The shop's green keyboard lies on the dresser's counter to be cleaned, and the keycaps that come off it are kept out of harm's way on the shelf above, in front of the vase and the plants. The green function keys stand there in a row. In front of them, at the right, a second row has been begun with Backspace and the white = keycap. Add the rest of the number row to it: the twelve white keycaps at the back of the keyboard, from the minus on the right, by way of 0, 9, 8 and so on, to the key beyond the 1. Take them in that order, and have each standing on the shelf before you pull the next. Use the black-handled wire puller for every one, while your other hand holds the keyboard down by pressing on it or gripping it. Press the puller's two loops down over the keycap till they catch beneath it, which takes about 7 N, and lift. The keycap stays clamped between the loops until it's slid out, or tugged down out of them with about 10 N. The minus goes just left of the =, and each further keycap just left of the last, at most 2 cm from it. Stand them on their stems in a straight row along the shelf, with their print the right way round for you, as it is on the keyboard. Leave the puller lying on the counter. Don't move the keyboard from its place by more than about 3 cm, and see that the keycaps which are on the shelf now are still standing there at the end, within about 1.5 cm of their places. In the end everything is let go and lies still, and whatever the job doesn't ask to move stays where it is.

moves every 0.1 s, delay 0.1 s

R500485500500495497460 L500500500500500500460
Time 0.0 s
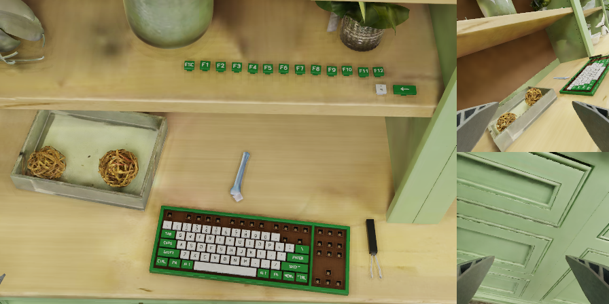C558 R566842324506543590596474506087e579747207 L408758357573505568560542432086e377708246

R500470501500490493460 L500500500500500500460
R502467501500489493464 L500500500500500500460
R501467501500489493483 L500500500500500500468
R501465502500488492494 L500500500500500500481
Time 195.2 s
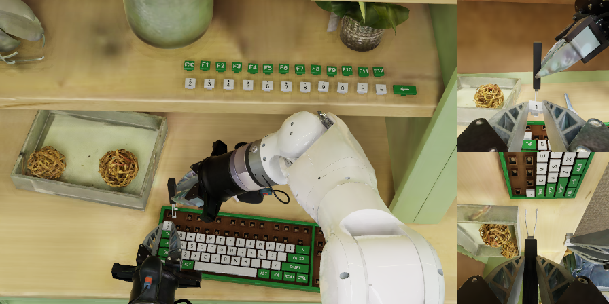C558 R481761388428568510486499401014e545671312 L480767375512514598599499488015e403750262

R497504501 L494467502503499500490
R496506500 L492459502504499500490
R497504500 L496473501
R497503500 L495472503503499500490
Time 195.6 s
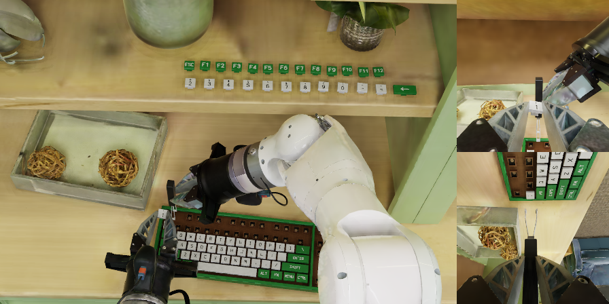C558 R480763388428568510486499401014e544673313 L479756375511511599599500489015e401748263

R496504501 L496466504
R496506501 L496458504504499499490
R497504500 L497471503503499499490e501500502
R497504501 L498474505
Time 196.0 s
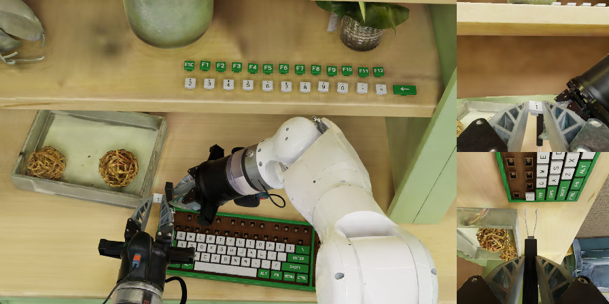C558 R480765388428568510486499401014e544674313 L477744377510508599599500490015e401747265

R496504501 L501467507502500500490
R496506500 L501457508504499499490
R497503500 L501471505
R497503501 L504472507
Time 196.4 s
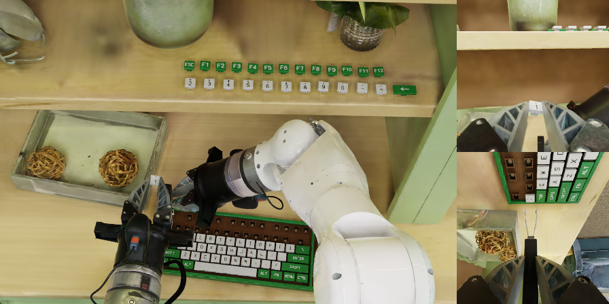C558 R479767388428568510486499401014e544675314 L477733379509507599600501491015e403747269

R496504501 L505468510
R496506500 L505459513
R497504500 L503472508501499499490
R497504501 L504474510e518502518
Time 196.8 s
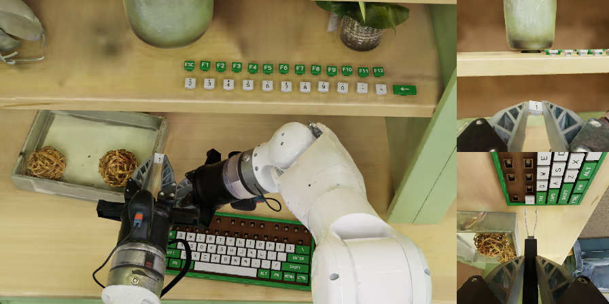C558 R478769388428568510486499401014e543677314 L480722383509507599600500491015e408747276

R496504501 L507471515500499500490
R496506500 L507463518500498499490
R497503500 L504474511
R497504501 L503481518500499499490
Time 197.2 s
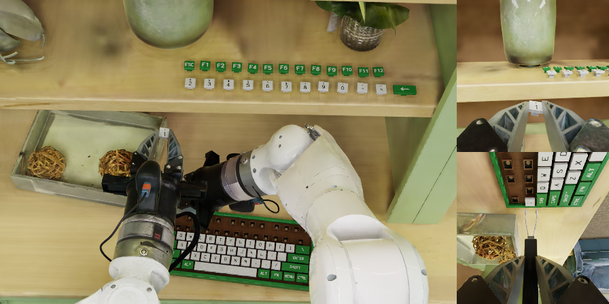C558 R478771388428568510486499401014e543678314 L482712388508508599600501492015e416746285

R496504501 L503486528497498500490
R496506500 L503483531497498499490
R497503500 L502486520
R498501501 L500494517498499499490e504486514
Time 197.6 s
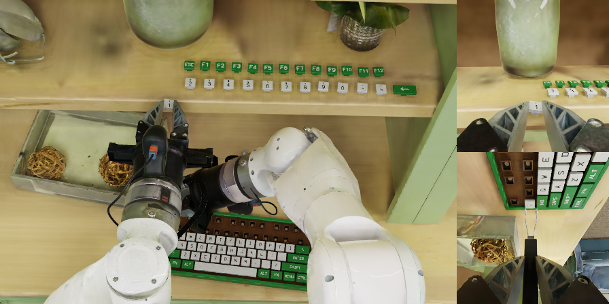C558 R477772388428568510486499401014e542680315 L483707398506512599600500494015e422743293

R498500501 L501499518497499500490e502485514
R498500500 L499497517498498500490
R498500500 L499498514
L500498511499499500490
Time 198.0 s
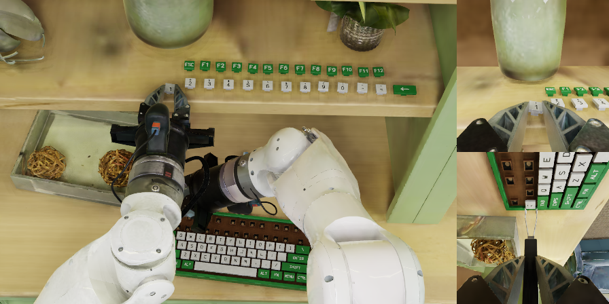C558 R477773388428568510486499401014e542680315 L484707405505516599600500495015e424739298

L500498509
L501497506e499491506
L501501503e495492504
L498503502
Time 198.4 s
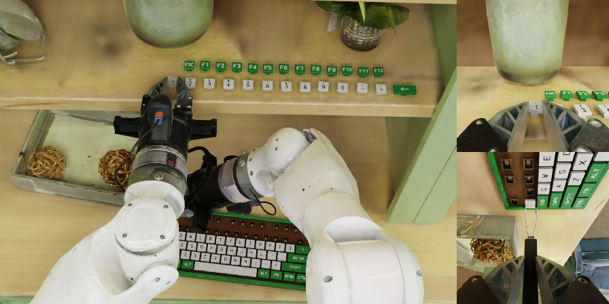C558 R476773388428568510486499401014e542680315 L485707408504517598600499496015e425737300

L497505502
L498505502
L498503501
L499501501
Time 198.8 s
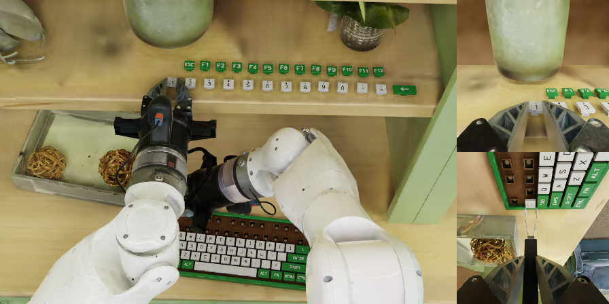C558 R476773388428568510486500401014e542680315 L484709408504517599600499496015e423736299

hold
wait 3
L499501500499500500514
L499501500499500500507
hold
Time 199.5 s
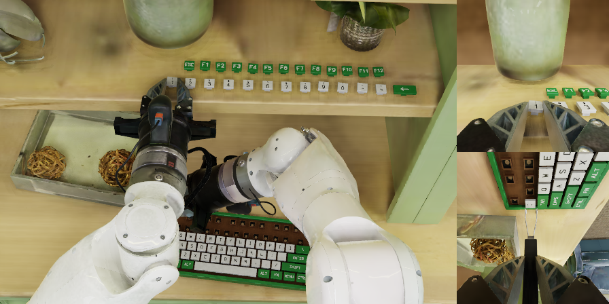C558 R476773388428568510486500401014e542680315 L484709409504517598600499496020e423736299

L499498500
hold
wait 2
L500496495
L500492491
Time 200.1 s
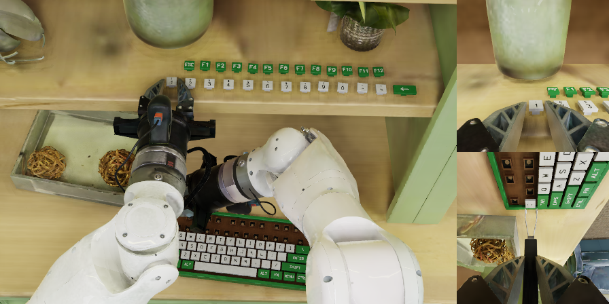C558 R476773388428568510486500401014e542680315 L484709408504518598600500496022e423736299

L501493482502501500500
L501497475504501500500
L499504469505502500500
L498509466505503500500
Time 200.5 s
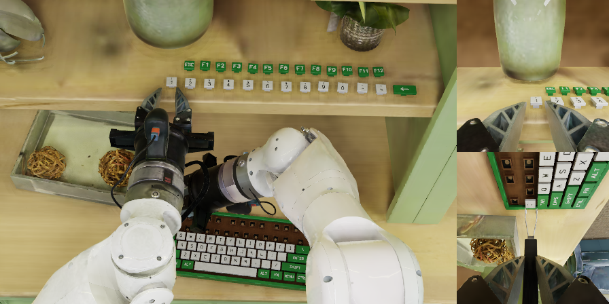C558 R476773388428568510486500401014e542680315 L483707400504513599600500496022e421738296

L497511467505503500500
L494520474503502500500
L491529480
L490532483
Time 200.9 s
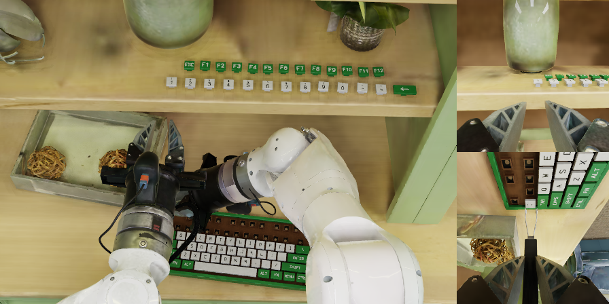C558 R476773388428568510486500401014e542680315 L481712389507507600600499493022e411742286

L491533485499502501500
L490535487
L488535488
L492536488498501501500
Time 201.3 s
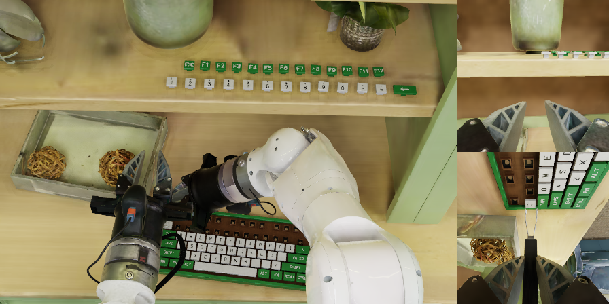C558 R476773388428568510486500401014e542680315 L476724384508507599600499492022e403743276

L494537489497502501500
L494537490496502501500
L495537492495501501500
L498539494495501501500
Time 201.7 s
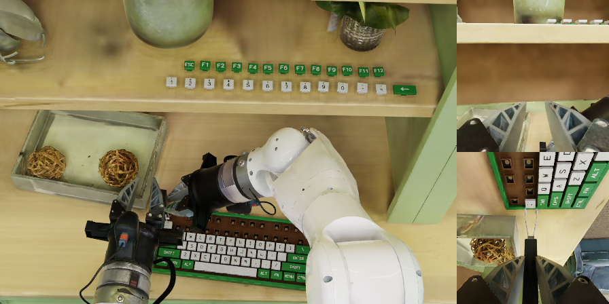C558 R476773388428568510486500401014e542680315 L473738380510511599600500490022e397742268

L500538494495502501500
L502539495494502501500
L503538497493501501500
L505538498492501501500
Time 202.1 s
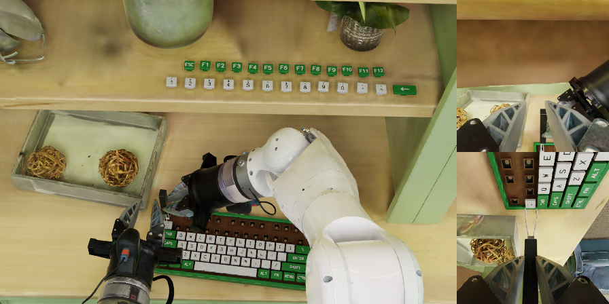C558 R476773388428568510486500401014e542680315 L473753378511518598599500489022e396743265

L509537499492502500500
L510537500492502500500
L510537500492502501500
L510536499491502501500
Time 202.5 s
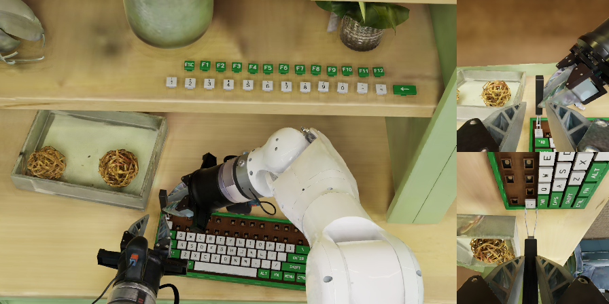C558 R476773388428568510486500401014e542680315 L475768378513529595599500487022e399745265

L510534500492502500500
L509528501494501500500
L507522500495501500500
L507517500496501500500
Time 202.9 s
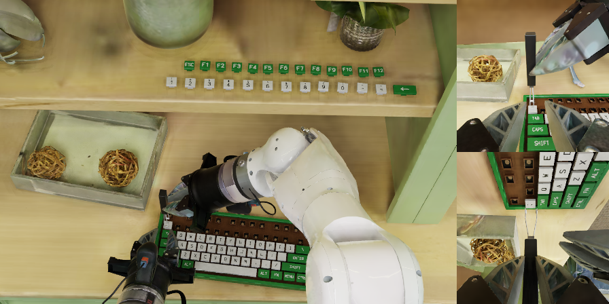C558 R476773388428568510486500401014e542680315 L478781378514539591599500485022e402747266

L506515500496501500500
L506513500497501500500
L505510500498501500500
L504509500
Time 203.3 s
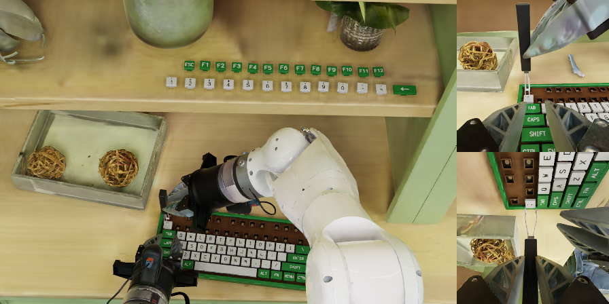C558 R476773388428568510486500401014e542680315 L480787378514544589599500485022e403748267

L504508500498501500500
L504507500
L505506500498501499500
L504507500
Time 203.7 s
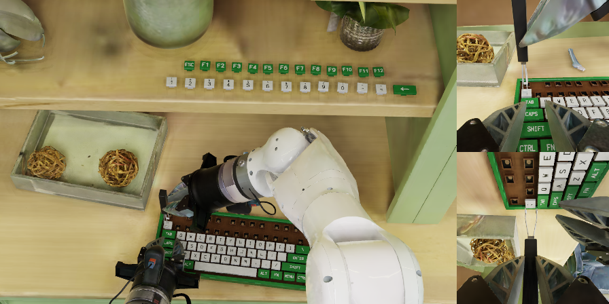C558 R476773388428568510486500401014e542680315 L480790378515546588599500484022e404749267

L503504500e504504498
L502501500e503504498
L502501499
L502501500
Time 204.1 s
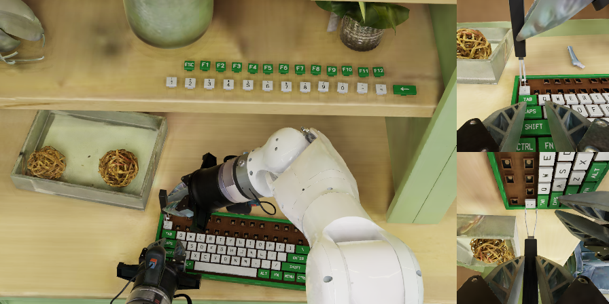C558 R476773388428568510486500401014e542680315 L481791378515546587599499484022e405750267

L502501500
L502500499
hold
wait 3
R501502499 L502504500499500500510
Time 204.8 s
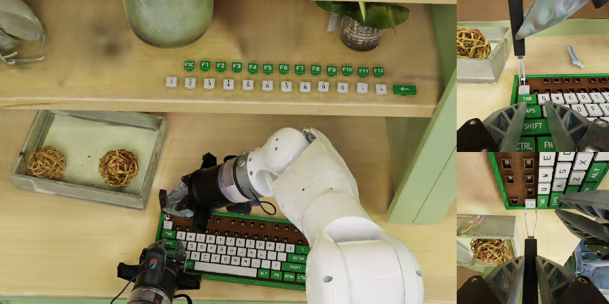C558 R476773388428568510486500401014e542680315 L481792378515547587599499483022e405750267

R501504499 L502508500499501500510
R501506499 L501509500500501500506
R501507499 L499508500
R501507500 L498507499
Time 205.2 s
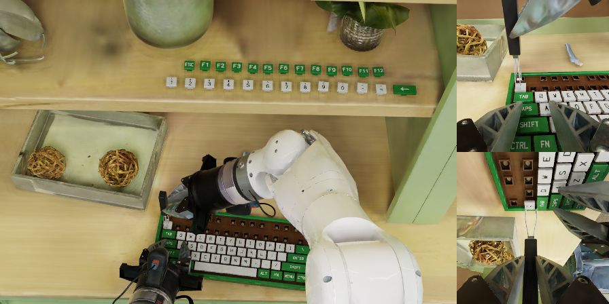C558 R476774388427568510486499401014e542681315 L482794378516547587598498482031e405750267

R501507500 L499506499
R502508500 L499504499
R502510499 L499504499
R502509499 L499504499
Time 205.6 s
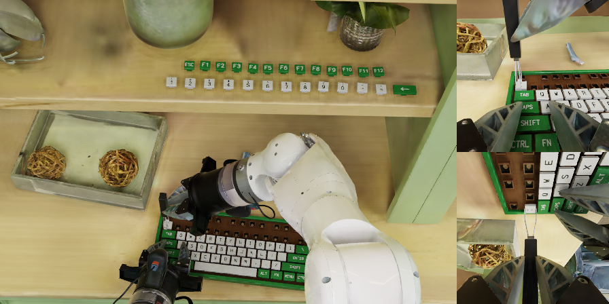C558 R476776389427568510486500401014e542683315 L482794378516546587598499482031e406750267

R502509498 L499504499
R502508497 L499504499
R502503499 L499504499
R502499499 L499504499
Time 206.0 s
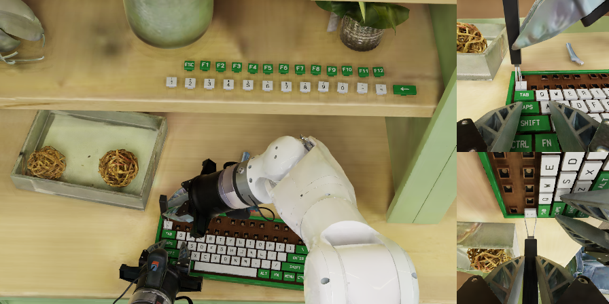C558 R476778389427568510486500401014e542684315 L482794378516546587598498482031e406750267

R502496499 L499503499
R502492499 L499503499
R501490499 L499504499
R501484501 L499503499
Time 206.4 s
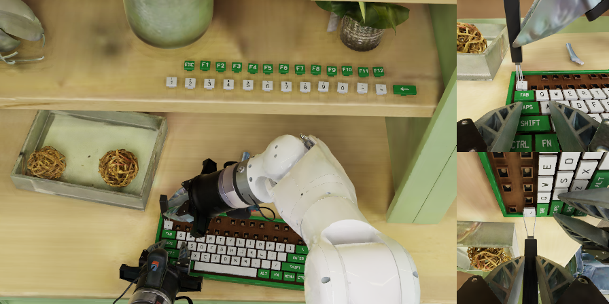C558 R476776388427568510486500401014e542682315 L482794378516546587598498482031e406750267

R501482500 L499503499
R501481500 L498499500502499500500
R501480500 L498495502504499500500
R501484500 L497491504506499500500
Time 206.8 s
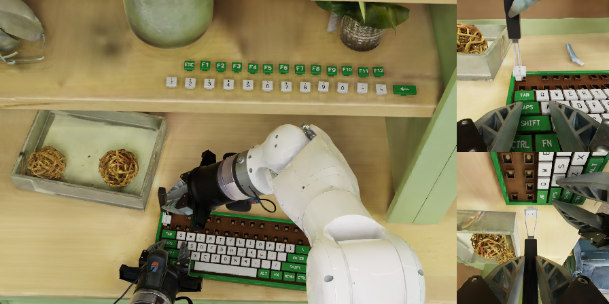C558 R476769388428568510487500401014e542678314 L482794378516545588598498483031e406750266

R501488499 L496487506508498499500
R502495499 L496488507508498499500
R502498500 L496489507507499499500
L497488509507499499500
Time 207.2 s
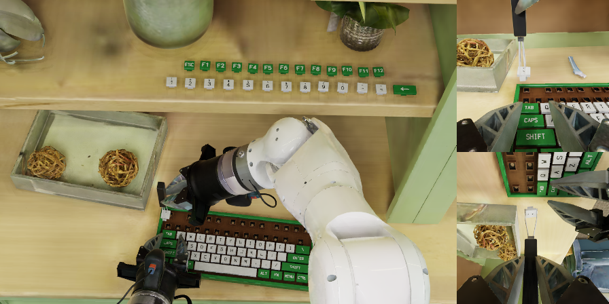C558 R476765388428568510487500401014e542675313 L481790380515535592599499485031e406751266

L497489510508499499500
L497491510507499499500
L498492509506499499500
L499492508505499499500
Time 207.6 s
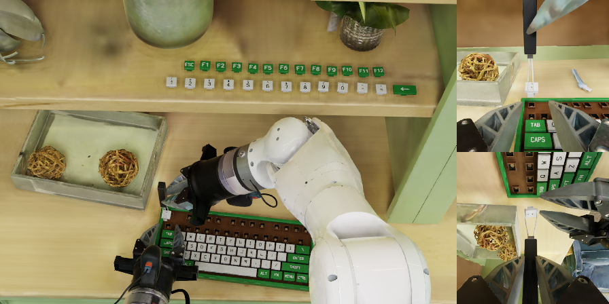C558 R476765388428568510486500401014e542675313 L479787384514526596599499486031e406751266

L500494505503500500500
L500493505503500500500
L499492507504499499500
L499493507504499499500
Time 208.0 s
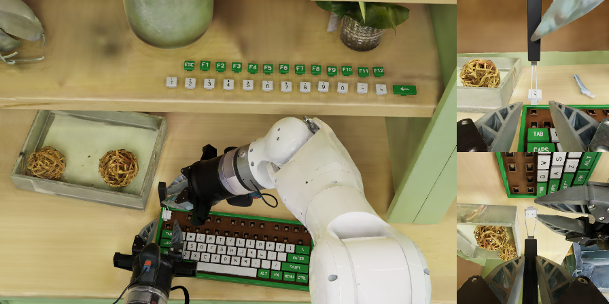C558 R477765388428568510486500401014e542675313 L478786386513522597599499487031e407752266

L500493507504500499500
L500494505
L501495503
L501495502
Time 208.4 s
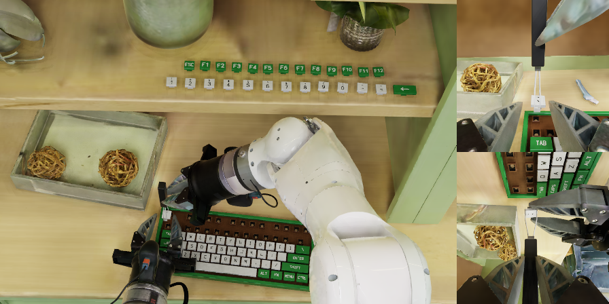C558 R477765388428568510486500401014e542675313 L478785388513519597599499487031e408752267

L501495501
L501495501
L501495501
L500496501
L500497501
hold
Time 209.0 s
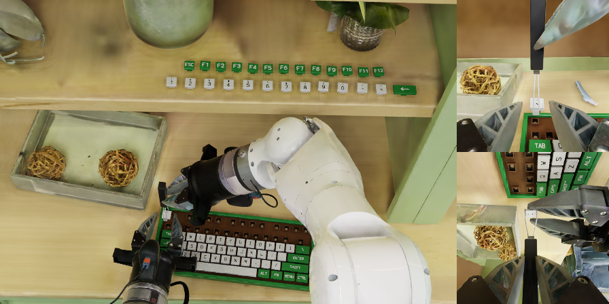C558 R477765388428568510486500401014e542675313 L478784388513518598599499487031e408752267

hold
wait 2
L500500500500500500468
L500500500500500500468
L500500500500500500482
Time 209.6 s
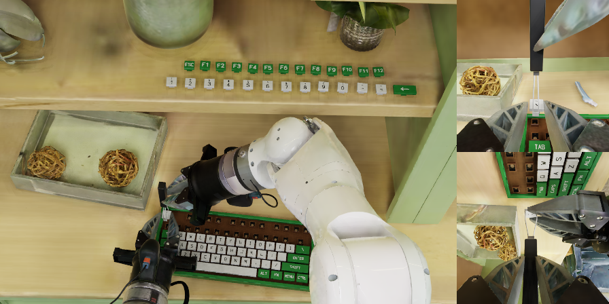C558 R477765388428568510486500401014e542675313 L478784388513518598599499487016e408752267

L500500500500500500486
L500500500500500500486
L500500500500500500486
R500496500
R500491500
R500486500
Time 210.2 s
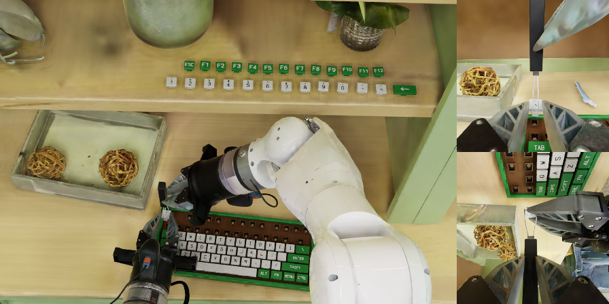C558 R477765388428568510486499401014e542674313 L479783388513517598599499487014e408752267

R499483501 L499502500
R499487501 L498501488
R499496500 L497497477
L496488472
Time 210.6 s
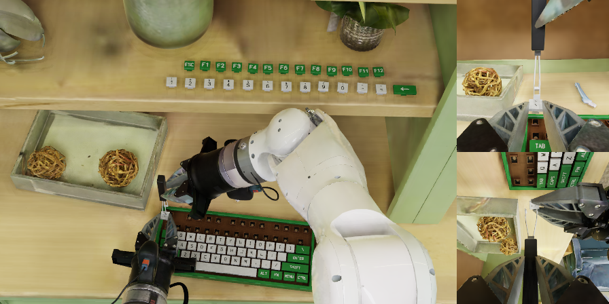C558 R477760388428568510486500401014e543671312 L478783385513517598599499487014e406751265

L495480472501500500490
L496482480
R506501499500500498490 L496478491502499500490
R512502498500499496490 L495468498503499500490
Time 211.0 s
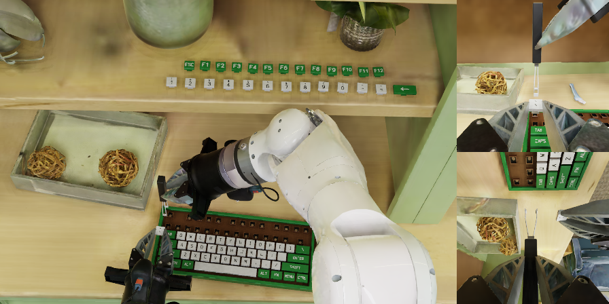C558 R477760388428568510486500401014e543671312 L476776376512517598599499488014e401749261

R516502498500499495490 L496461500504499500490
R511502499500500497490 L496475500
R517503497499500495490 L497475500502499500490
R527505495499500491490 L495469501502499500490
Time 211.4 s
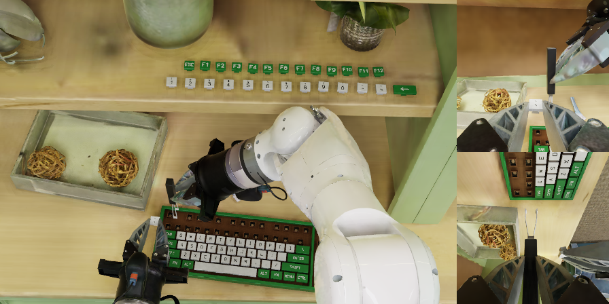C558 R481761387431572509487500401014e543669311 L475765376511513598599500489014e399747261

R532504495500500490490 L495459502504499499490
R520502497500500494490 L496474501503499500490
R521503496500500493490 L498474502503499500490
R529505494499499490490 L497468503
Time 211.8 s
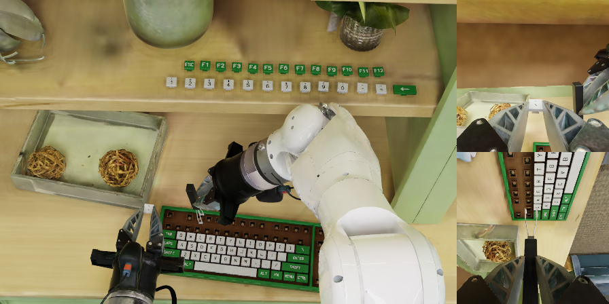C558 R491762385440579508487500401014e543665310 L473754376509510599600500490014e397745262

R534505494499499488490 L497459504503499499490
R521503497500500493490 L498472502503499499490e501500502
R521503496500500493490 L500474504
R529505494500499490490 L501469506501500500490
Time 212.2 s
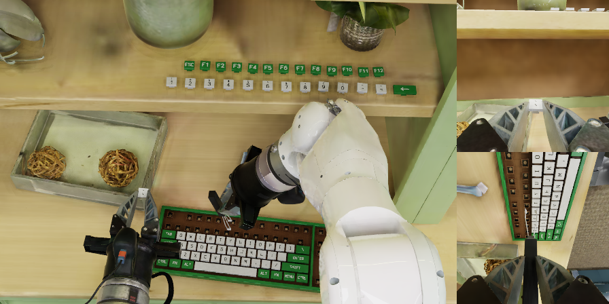C558 R502764383450586507488501401014e542662308 L472742377508508599600500492014e397744264

R534505494499499489490 L501458508503499499490
R521503497499500493490 L501472505
R521504496500500493490 L503473507
R528506494500499490490 L504470510
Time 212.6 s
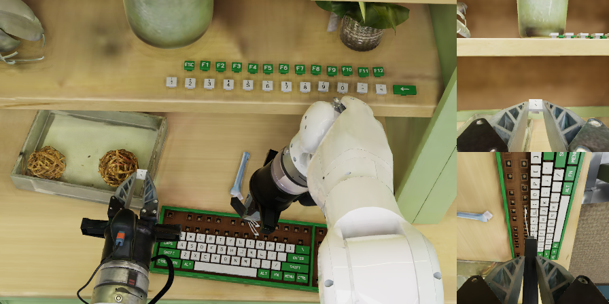C558 R513766380460592505489501401014e541660307 L472731380507507599600500492014e399744269

R535506494500499488490 L504459512
R522503497500499492490 L503473507
R521504497499500492490 L503474510501499499490
R528506495499499490490 L505472514e520502524
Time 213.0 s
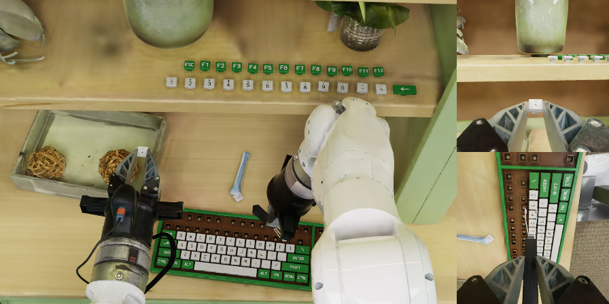C558 R523768378472596504490501401014e539658306 L474720384507507599600500493014e403743276

R534507494500499488490 L506462517501499499490
R521505496500500492490 L504476511
R521505496499500492490 L503483518499499499490
R529507495499499489490 L502488528496499500490
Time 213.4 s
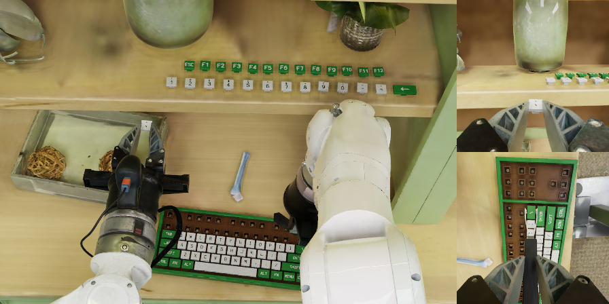C558 R533770376485599503491502400014e537658305 L476711390506508599600500494014e410743284

R534510493499499487490 L502482534496498499490
R534511492499499487490e496501500 L502489533496498499490
R535512492499499486490e498502501 L502495532496498499490
R528511494499499489490 L501500528496499500490e507484518
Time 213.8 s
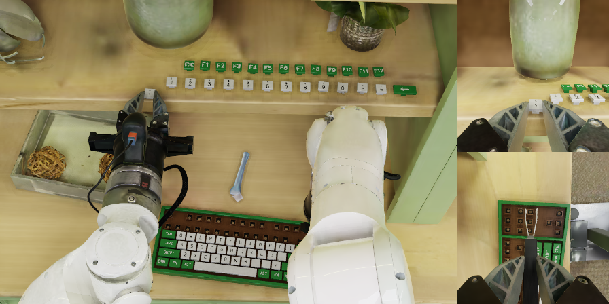C558 R547774373504600502493502400014e534658305 L476707403504515599600500496014e417739293

R527512493499499489490 L502502515e499488509
R533513493499499486490 L500506506
R529511493499499487490 L500508502
R529512493499499487490e498508504 L499505501
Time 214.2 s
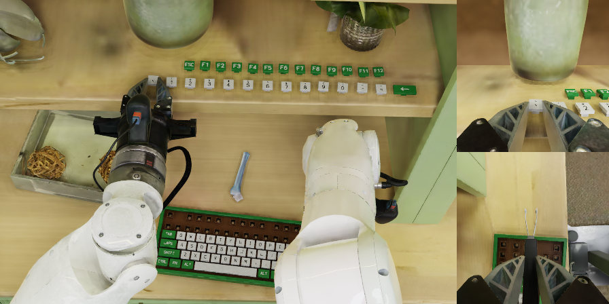C558 R559778371520598501494502400014e532661306 L477709408503517598600499497014e418736297

R532514493499499486490e501509505
R523514493498500490490
R524514493498499489490
R531513495499498486490
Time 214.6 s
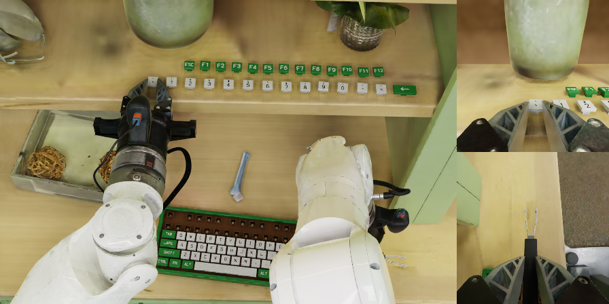C558 R571783368537593499495501400014e531664308 L477709408503517598600500497014e418736297

R526512495499499488490e501512506
R527513493499499488490e505513507
R526515494499499488490 Le496495501
R523514493498499489490 Le496495501
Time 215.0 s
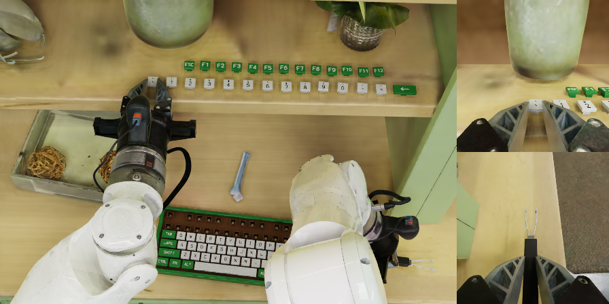C558 R583788366554584499496501400014e530670310 L477709408503517598600499497014e418736297

R520513496499499491490
R517512499500499492490e509514506
R514512499500499494490e511512506
R507512498500500497490
